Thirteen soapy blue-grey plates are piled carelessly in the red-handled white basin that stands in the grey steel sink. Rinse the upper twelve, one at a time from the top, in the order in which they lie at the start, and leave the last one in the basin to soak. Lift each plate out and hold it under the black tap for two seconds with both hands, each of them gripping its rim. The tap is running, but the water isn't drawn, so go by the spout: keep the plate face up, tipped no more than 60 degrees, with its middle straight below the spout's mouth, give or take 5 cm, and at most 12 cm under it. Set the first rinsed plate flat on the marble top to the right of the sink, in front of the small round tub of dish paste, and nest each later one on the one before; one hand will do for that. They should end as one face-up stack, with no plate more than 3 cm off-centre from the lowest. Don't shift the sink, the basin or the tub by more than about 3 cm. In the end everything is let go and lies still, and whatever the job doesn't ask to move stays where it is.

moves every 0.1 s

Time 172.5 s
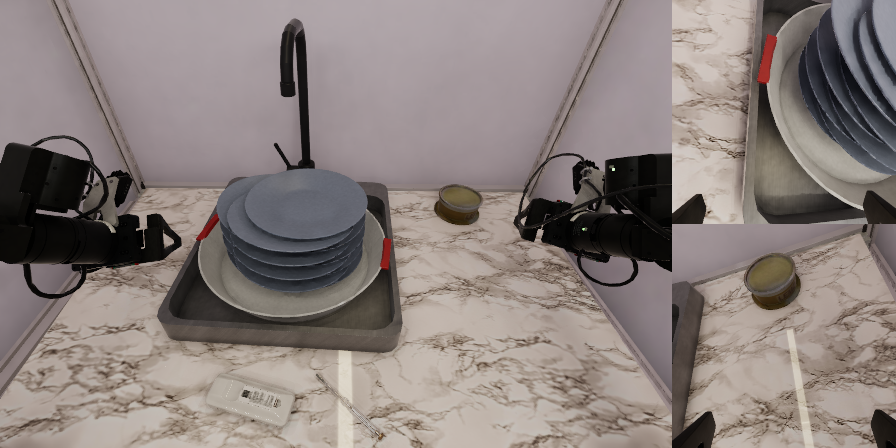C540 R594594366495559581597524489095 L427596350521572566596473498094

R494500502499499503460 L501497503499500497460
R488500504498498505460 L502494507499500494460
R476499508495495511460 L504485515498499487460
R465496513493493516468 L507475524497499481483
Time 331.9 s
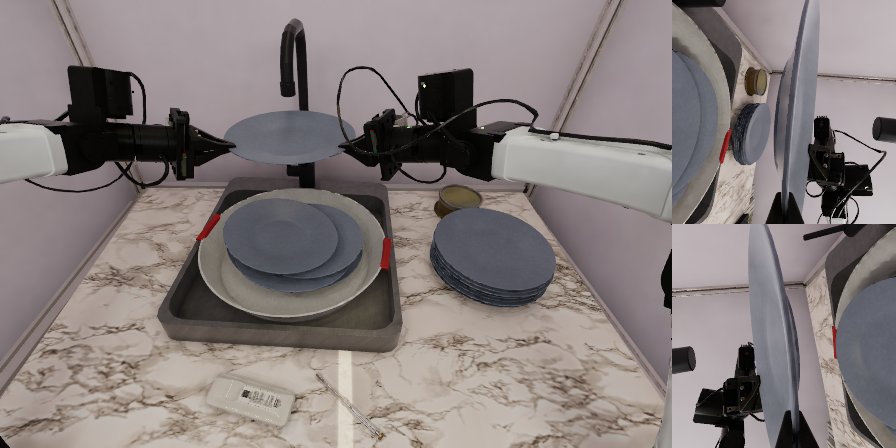C540 R504568388417528549524596486003 L456568386584527546521404517003

L499499501
L499498501
L499498501
L499498500
L500498500
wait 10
L500498500501500500522
L499498500501500500522
L496498499500499501518
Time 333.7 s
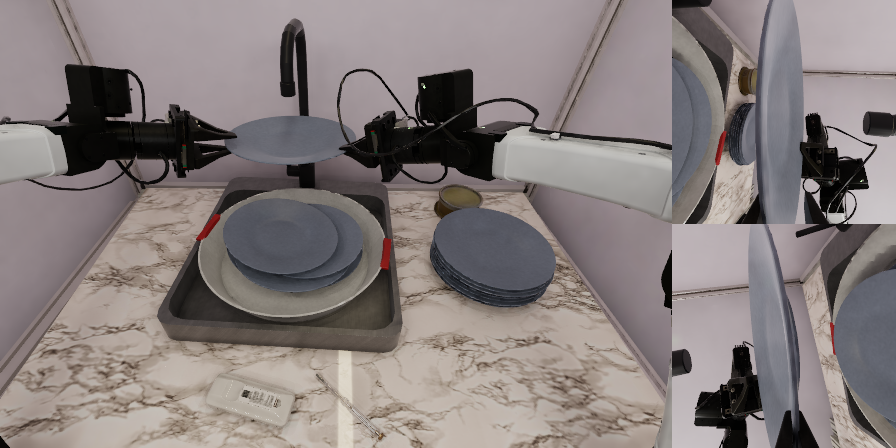C540 R505569388417529548523595482003 L457566386586524546520403512024

R500496502504499499498 L490503499496497502500
R507496501505501499498 L478499497495494504500
R513497499505501499498 L465493495495492506500
R529499493505504499498 L451504491494490510500
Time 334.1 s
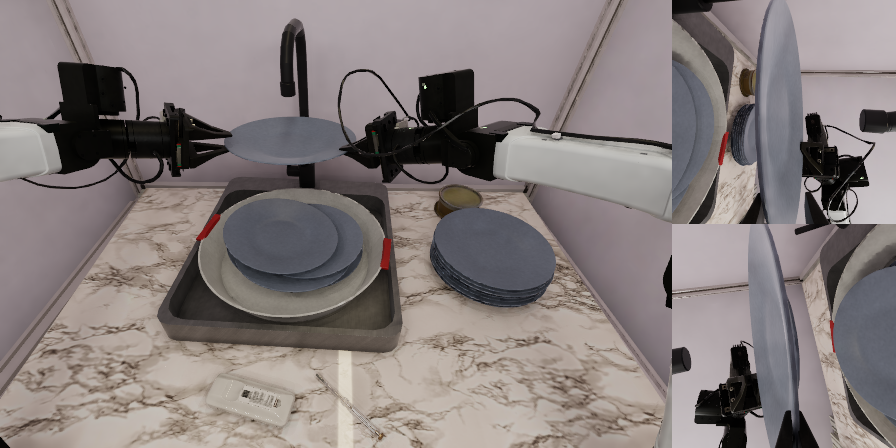C540 R505569387417530547524595481003 L453565386585525547522403510024

R544500488505507499498 L443515487493489513500
R566499485505511499498 L458541484491492513500
R578482485510513503498 L478576482484496512500
R585463485516515506498 L492609483477499512500
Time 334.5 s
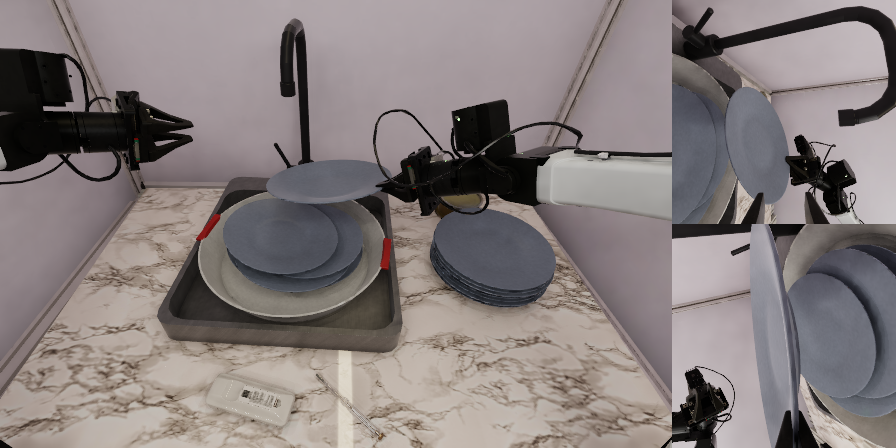C540 R526583378424544549530589467003 L440563382579526555530405501024

R587453484520515507498 L497620486476500511500
R583452484521514507498 L497613487479500511500
R580459484520512506498 L496608488481500510500
R579468483518511505498 L497600490482499509500
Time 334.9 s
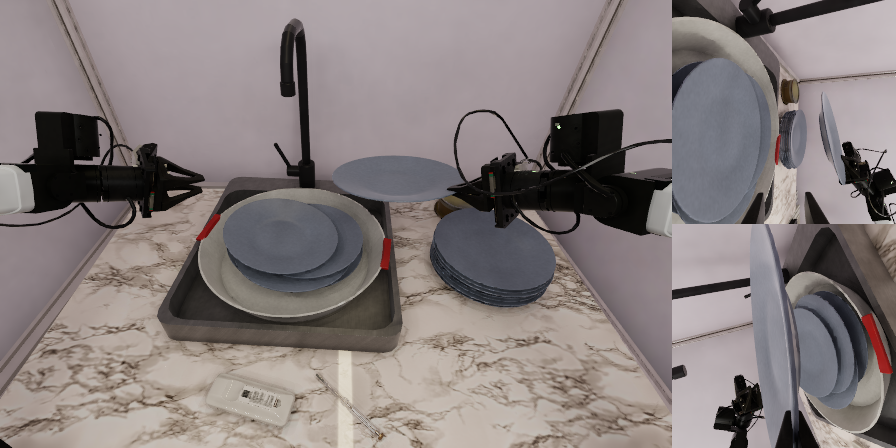C540 R555578371434540563523591466003 L440586379579535551537407506024

R579475482517510504498 L497592491482499507500
R579484481515510502498 L497578492483498506500
R578491479513509501498 L497568491483497505500
R573506480511508499498 L497558490483497504500
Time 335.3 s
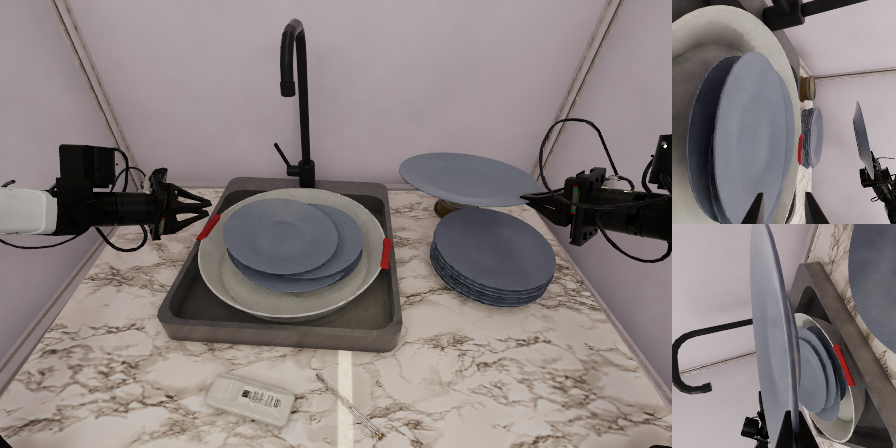C540 R583578364445535576515593467003 L440598380578537551540408505024

R569519481510506498498 L497552489483497503500
R551542487508503498498 L497549489482497503500
R535558493507501497498 L497548488480497503500
R516564502509498496498 L497547487479497503500
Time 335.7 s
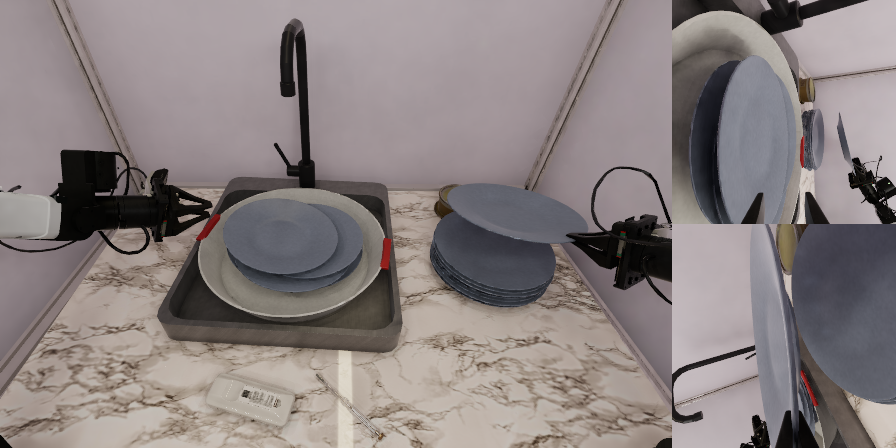C540 R602596357454539580510591461003 L440599380578535552540408502024

R505562510511496495498 L497547486479497503500
R503546514514496494498 L497547486478497503500
R504529516517497493498 L497547486478497503500
R505517515516499494498 L497545486479497503500
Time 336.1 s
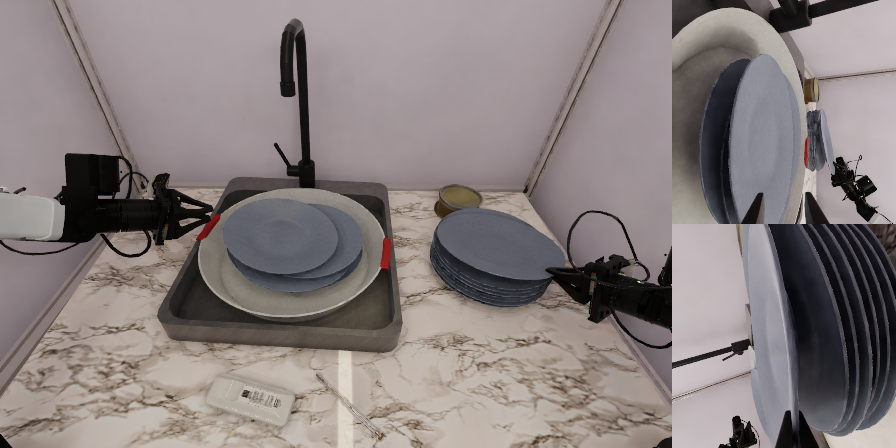C540 R602614358452538579513592464003 L440603380577538551541409506024

R504517510511500496498 L498537485481497502500
R504514506507501498498 L499524487485498502500
R504512503504502499498 L500514489489499501500
R503510501503502499498 L501508492492500500500
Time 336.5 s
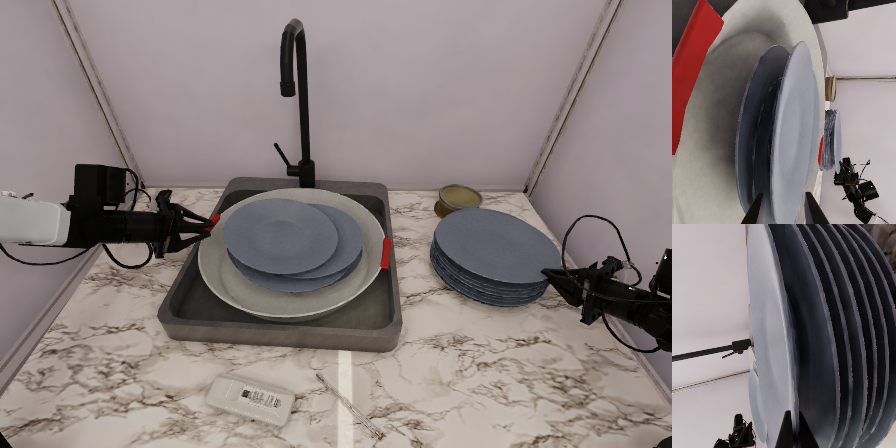C540 R602617360451533581516594471003 L439610378575545548542411516024

R502508501 L501505494494500499500
R502507500 L501502496496500499500
R502507500 L501500498
R502507500 L501498499
